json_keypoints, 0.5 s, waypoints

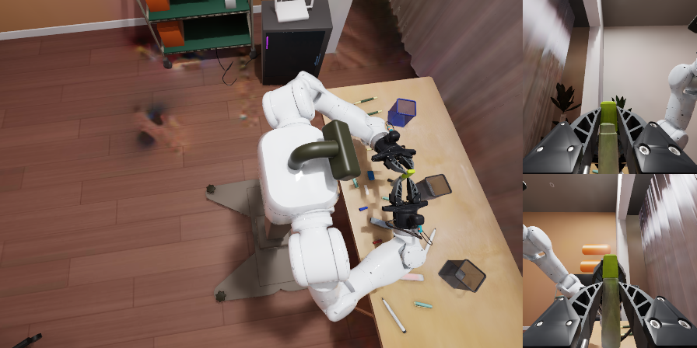R 369 0 259, -1 88 48, 100 1 0, 24. L 368 14 296, 1 -86 52, -100 -2 -2, 24. Camera -130 -199 1060, 4 33 -94, 99 -13 0
{"right": {"points": [369.4, -105.2, 201.4, 346.4, 0.0, 258.8, 390.6, 0.3, 258.9]}, "left": {"points": [366.5, 116.8, 233.7, 345.7, 13.6, 295.3, 389.7, 14.5, 296.0]}}

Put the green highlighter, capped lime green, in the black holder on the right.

{"right": {"points": [368.5, -116.1, 298.6, 358.0, -0.8, 265.7, 378.0, -0.6, 265.9]}, "left": {"points": [366.6, 116.4, 234.6, 357.6, 13.4, 296.4, 377.6, 13.8, 296.7]}}
